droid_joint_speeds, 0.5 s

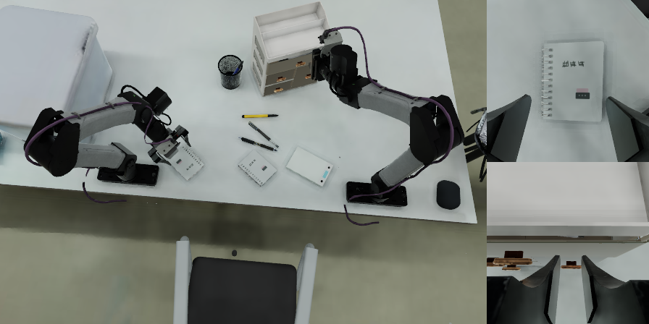R joints 35 92 54 14 13 4, 399 -178 166, 86 34 -39, 37 -93 2, 24. L joints -32 66 28 -53 48 102, 73 253 57, -40 -63 -67, -76 64 -15, 86. Camera -301 20 1036, 35 1 -94, 8 -100 2

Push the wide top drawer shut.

[0.00, 0.02, 0.00, 0.01, -0.01, -0.01, 0.72, 0.00, 0.00, 0.00, 0.00, 0.00, 0.01, 0.00]
